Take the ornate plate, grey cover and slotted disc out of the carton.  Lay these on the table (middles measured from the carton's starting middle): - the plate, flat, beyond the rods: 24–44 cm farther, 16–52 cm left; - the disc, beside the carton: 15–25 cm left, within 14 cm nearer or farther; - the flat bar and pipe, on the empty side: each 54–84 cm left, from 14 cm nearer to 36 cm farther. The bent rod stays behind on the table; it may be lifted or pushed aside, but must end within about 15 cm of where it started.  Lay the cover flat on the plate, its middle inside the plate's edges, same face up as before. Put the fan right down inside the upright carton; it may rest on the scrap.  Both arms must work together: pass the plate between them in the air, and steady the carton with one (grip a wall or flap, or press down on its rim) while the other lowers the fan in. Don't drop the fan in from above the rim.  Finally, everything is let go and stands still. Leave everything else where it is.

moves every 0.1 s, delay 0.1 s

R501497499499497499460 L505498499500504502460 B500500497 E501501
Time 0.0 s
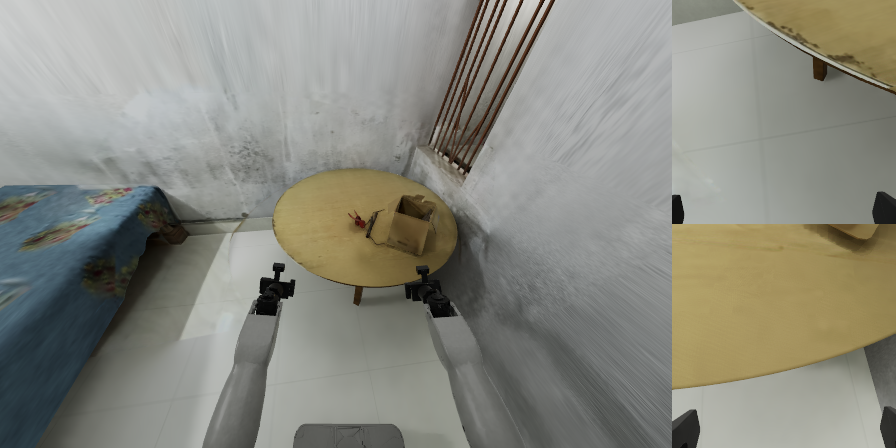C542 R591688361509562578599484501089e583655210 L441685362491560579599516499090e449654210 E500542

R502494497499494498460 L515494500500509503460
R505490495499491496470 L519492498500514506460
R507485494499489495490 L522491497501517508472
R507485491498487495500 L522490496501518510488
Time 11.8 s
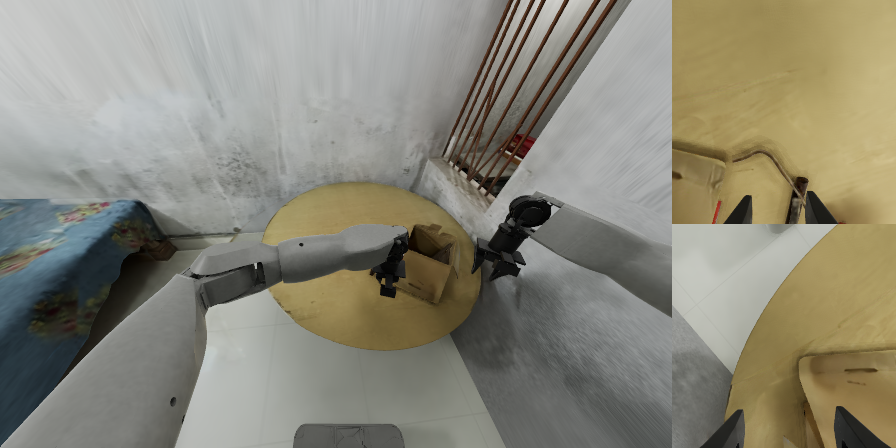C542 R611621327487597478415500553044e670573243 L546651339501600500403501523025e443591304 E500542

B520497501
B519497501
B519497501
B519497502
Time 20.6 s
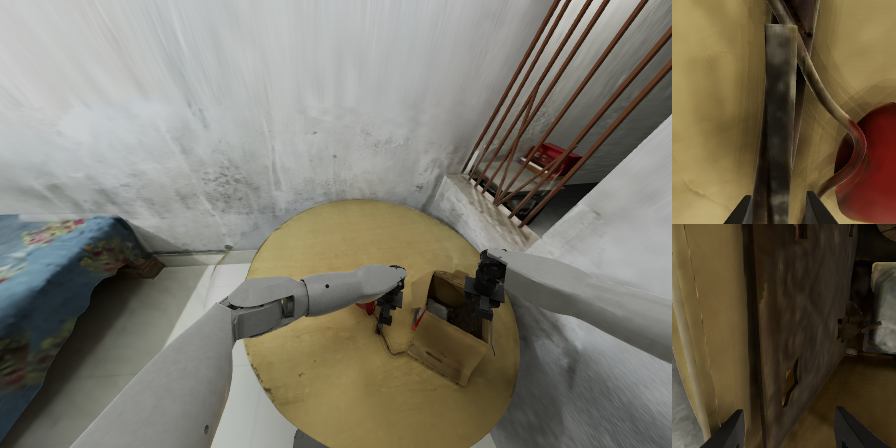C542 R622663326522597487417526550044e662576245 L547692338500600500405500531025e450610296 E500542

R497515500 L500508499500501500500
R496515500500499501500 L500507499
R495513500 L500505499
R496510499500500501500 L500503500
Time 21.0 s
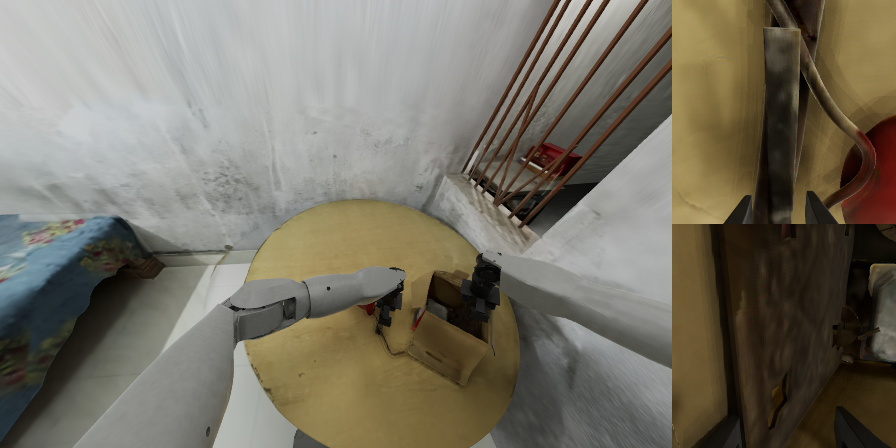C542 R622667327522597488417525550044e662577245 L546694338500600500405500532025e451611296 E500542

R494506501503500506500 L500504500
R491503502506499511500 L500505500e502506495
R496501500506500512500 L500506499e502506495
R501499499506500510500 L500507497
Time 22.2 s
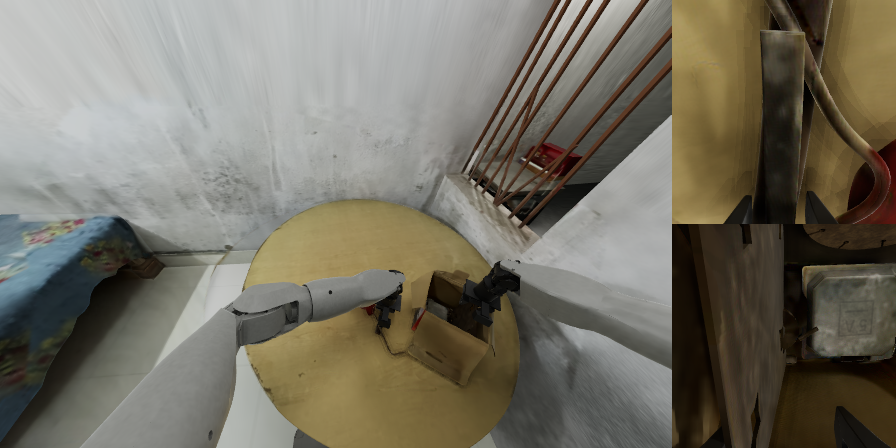C542 R617669329496600503414495551044e665573237 L547698338500600500405500532025e452613294 E500542

R500500499500500500460 L500500500500500500475
R499500500500500500472 L498501500500500500487
R500500500500500500492 L499501500500500500488
L499501500500500500488
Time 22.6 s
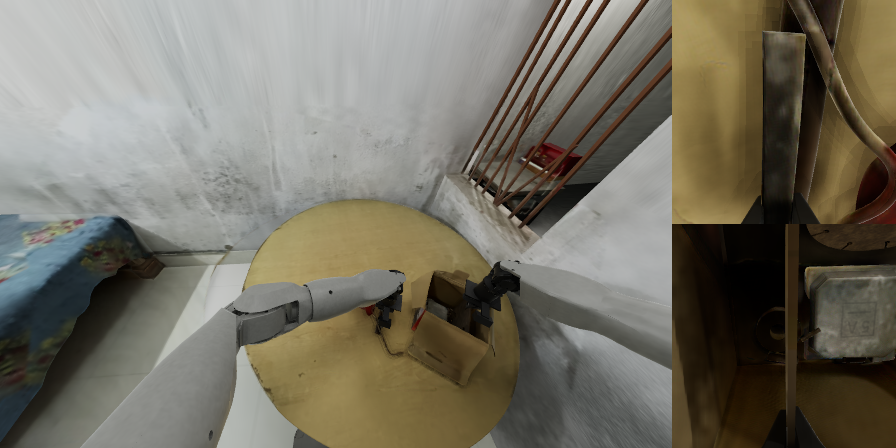C542 R617669329496600503414495551003e665573237 L547697337501600500405501532013e452613294 E500542

L499500500500500500488
hold
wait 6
R499489500 L500488500
R500479500 L500475500
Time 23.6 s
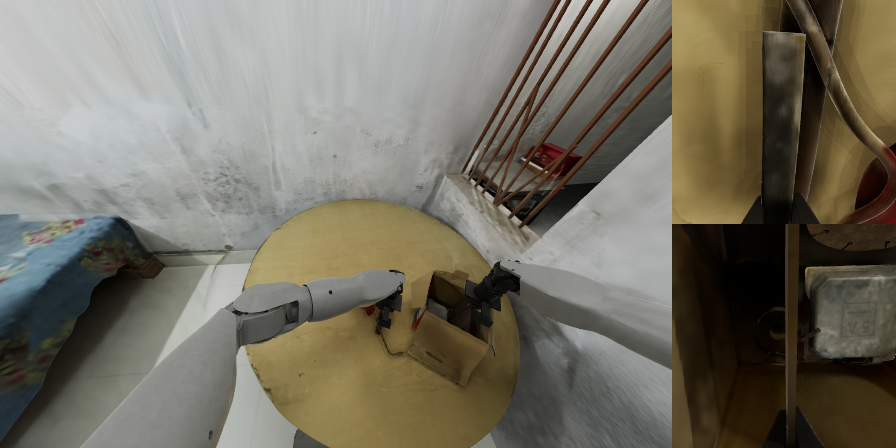C542 R617669328496600503414495551003e666572237 L547697337500600500405500533013e451612295 E500542

R500463500 L500456501
R502449503 L503442505
R501440505 L498438509
R502437505 L489444509502498499490
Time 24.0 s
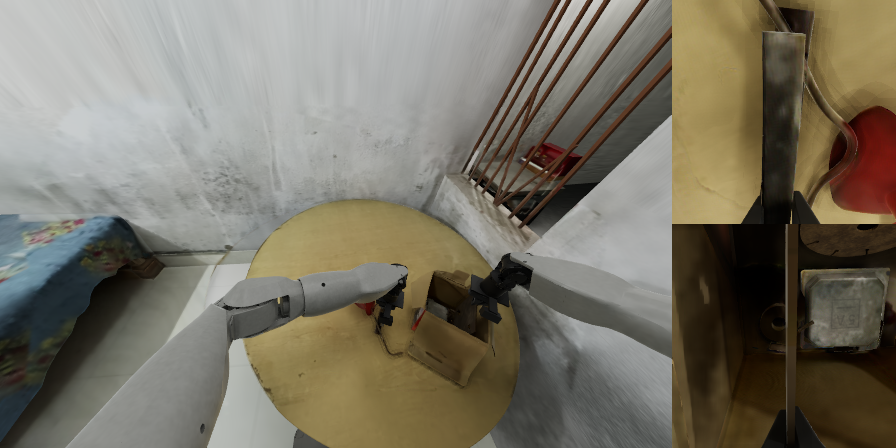C542 R616654327496600502414495551003e667568235 L546680336500600499406500533013e446608297 E500542

R503445504 L480467507501497500490
R502452503 L476485507501497499490
R501458502 L476494505501497499490e476488503
R501473502 L484497503e485489503
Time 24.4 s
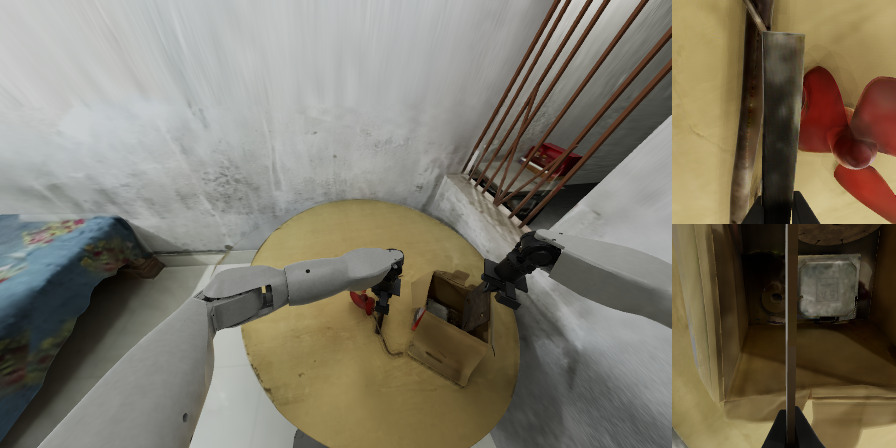C542 R617636327496600502414496551003e669562232 L537672338500600500404500529013e438603299 E500542

R499471505 L486495504500498500490
R496465503501501500498 L486491507501497499490
R494457504 L481493506501497499490
R496469506 L485496505
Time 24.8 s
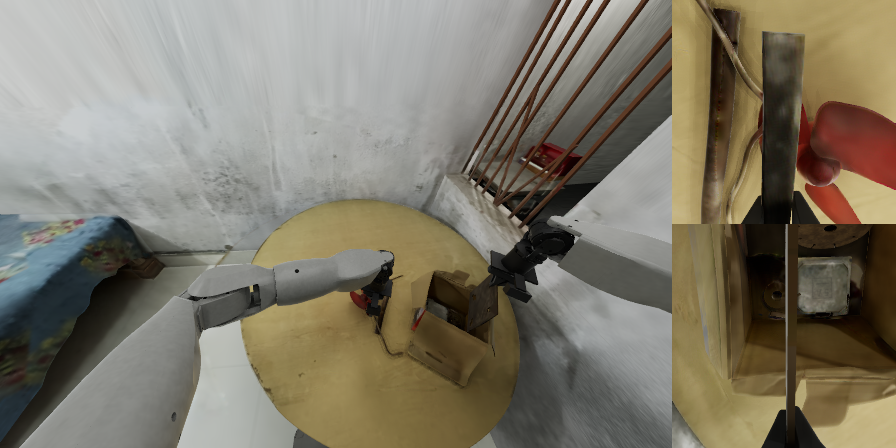C542 R615624328495600502414495551003e669560232 L530672338499600500404499526013e431601299 E500542

R490477509502503500498 L481497506501497499490
R480479510501505501498 L476496505501497499490
R479482510502503502498 L483496503
R473485514503502503498 L475498507501497500490
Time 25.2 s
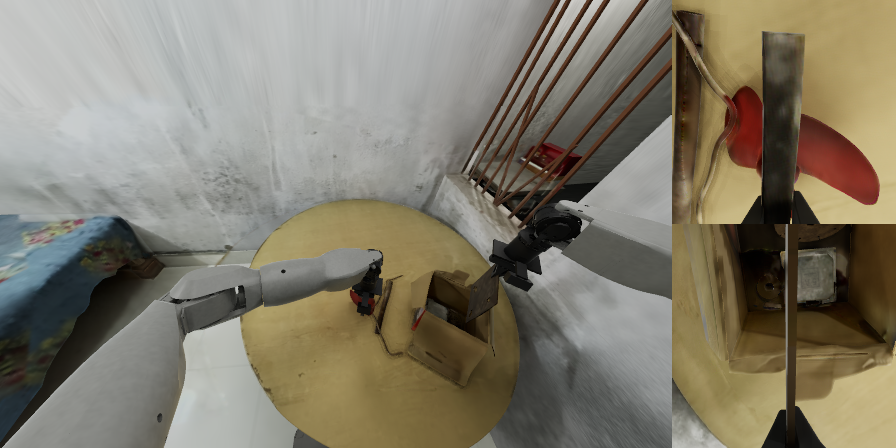C542 R610617331495600504417493555003e668560236 L521671339500600500403500523013e423600297 E500542

R472490514502504502498 L471498507501496500490
R467491516502505502498 L466497506501495499490
R463490518503505503498 L462498507501495499490
R464489517503505503498 L462499507500495500490
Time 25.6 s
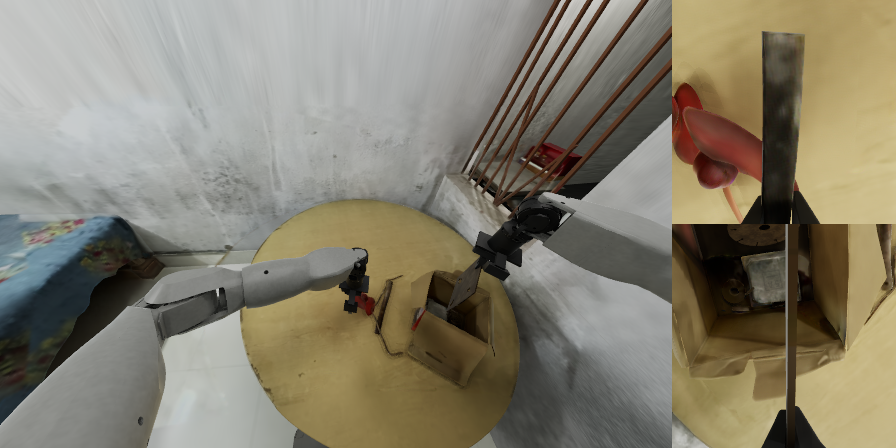C542 R599616336492600506422490562003e665564244 L509672341500600501402500518013e414598293 E500542

R466490517503506502498 L464498506500495500490
R467490517503506502498e486514526 L466497506501495499490
R466490518503505502498 L467497506501496499490
R465493516502505503498 L464499506501496500490
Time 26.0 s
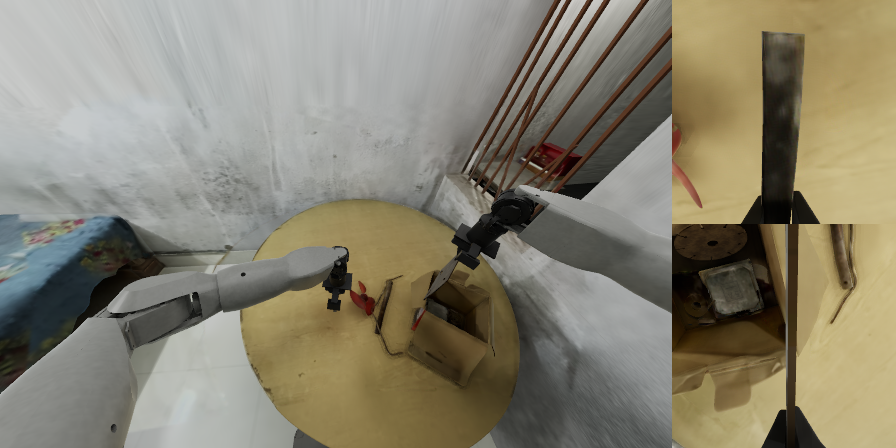C542 R586613342490599510428486568003e661569254 L494672343500600502401499511013e403596288 E500542

R466495515502505502498 L464498506501496499490
R468492515502505502498 L465497506501496499490
R469490516503505502498 L464498507501495500490
R473491514503504502498 L465498507501495500490
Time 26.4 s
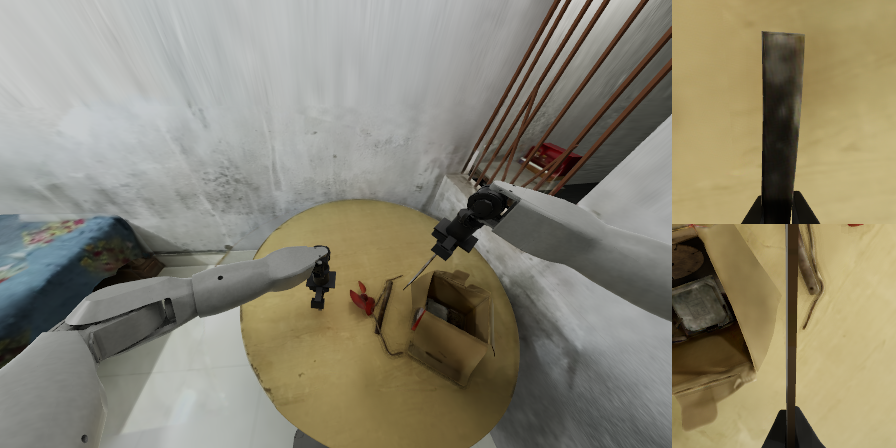C542 R573612347488599513434483573003e655572263 L480672345499600502400499505013e394593283 E500542

R477492512502503501498e490496519 L465498506501496499490
R482493510501503501498e492492516 L465500505501496499490
R485487511503503502498 L464502505501496500490
R490487508503501502498 L465506505500497500490
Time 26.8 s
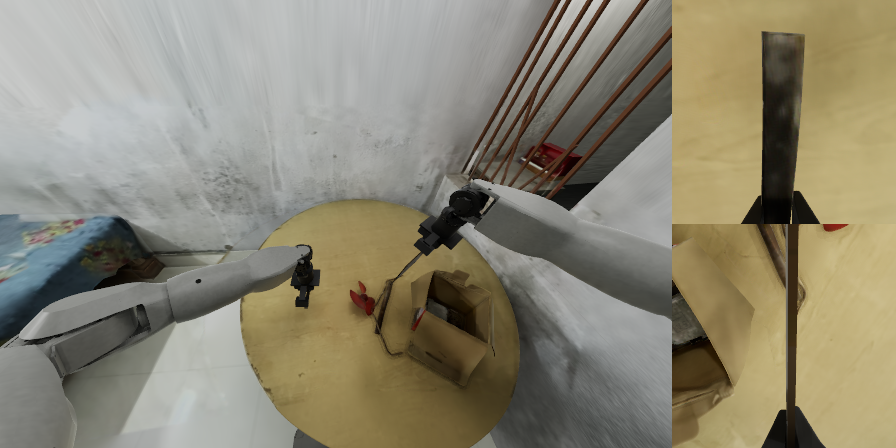C542 R566612350488598514438481576003e652573268 L466673347500600503400500500013e386591277 E500542

R496492505 L467509505500497500490
R499495502 L467513504501497500490
R499495502 L468516503
R500495502e502489502 L470520501e491495492
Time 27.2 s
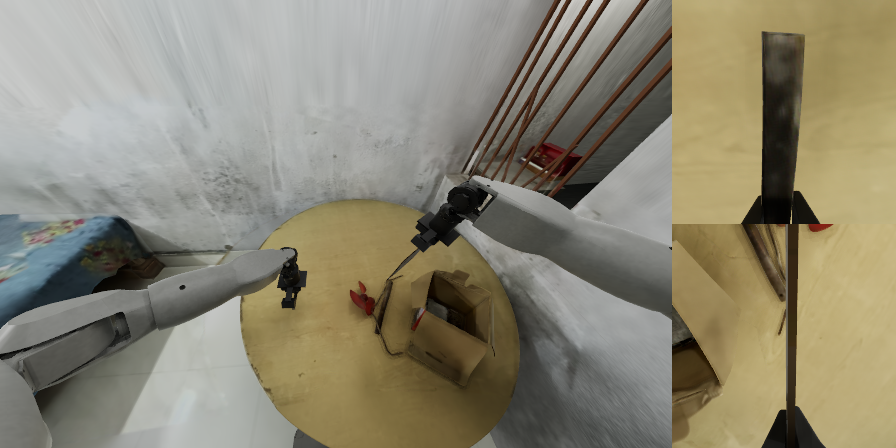C542 R565611351488598515438480576003e651572270 L453679347500600504400501497013e382590272 E500542

R500495502e502488502 L472522501e494496494
R500491504 L474521502
R502493503 L475518506
L485511504
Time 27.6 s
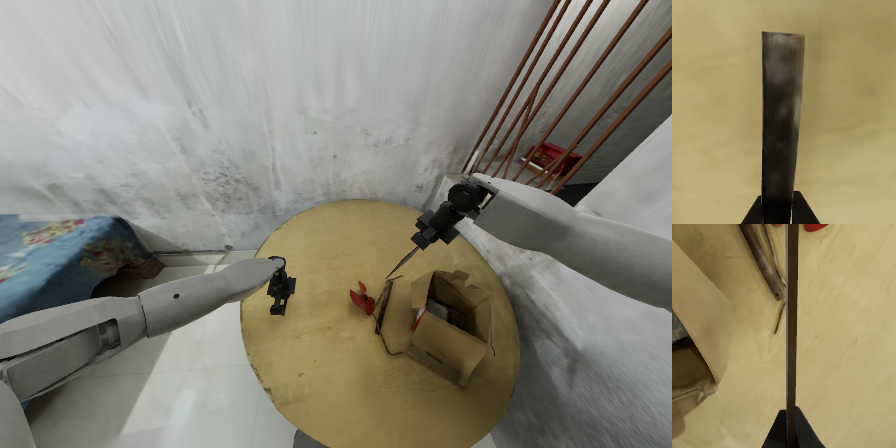C542 R565609352487598517438479575003e651570270 L442688347500600504400501497013e379590269 E500542

R500504498 L488511502
L489514501
Re502491501 L491514501
Re502490501 L492513501
